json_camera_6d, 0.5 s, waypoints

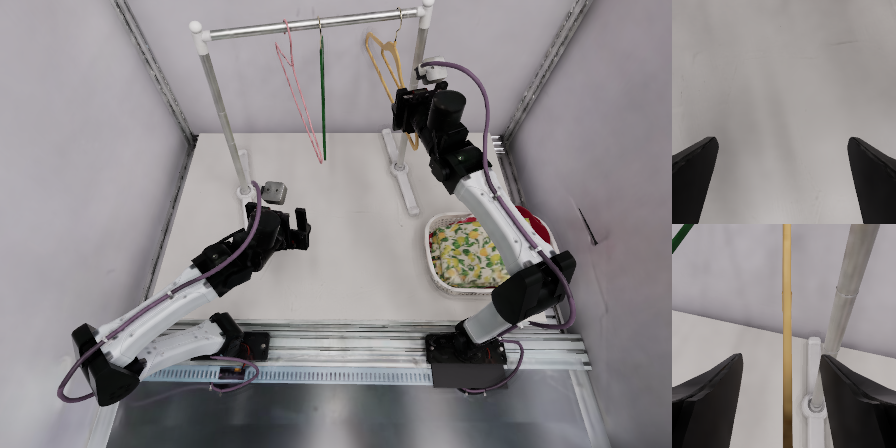R 162 -278 804, -23 -80 56, 97 -21 10, 51. L -112 2 849, 28 -51 81, 96 13 -25, 86. Camera 960, -2 -49 -87
{"right": {"position": [0.162, -0.278, 0.804], "rotation": [-0.040, -0.566, -0.823, 0.972, -0.215, 0.101], "gripper": 0.051}, "left": {"position": [-0.112, 0.002, 0.849], "rotation": [-0.025, -0.850, -0.527, 0.960, 0.126, -0.249], "gripper": 0.086}}

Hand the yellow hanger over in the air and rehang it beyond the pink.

{"right": {"position": [0.159, -0.303, 0.806], "rotation": [-0.017, -0.520, -0.854, 0.970, -0.217, 0.113], "gripper": 0.050}, "left": {"position": [-0.112, 0.002, 0.849], "rotation": [-0.025, -0.850, -0.527, 0.960, 0.126, -0.249], "gripper": 0.086}}
